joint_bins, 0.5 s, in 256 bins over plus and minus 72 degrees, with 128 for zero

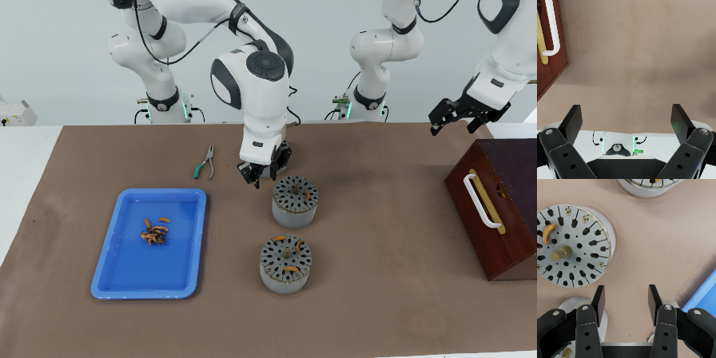R joints 23 18 12 -93 -3 111 8, 540 -42 189, 0 1 -100, 46 -89 -1, 47. L joints -2 -1 -3 -94 -1 86 -4, 518 393 330, -14 0 -99, 4 -100 0, 88. Camera 1037 -77 865, -59 5 -80, 5 100 3

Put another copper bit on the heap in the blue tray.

126 128 130 128 127 128 128 136 128 128 128 128 128 128 128 255
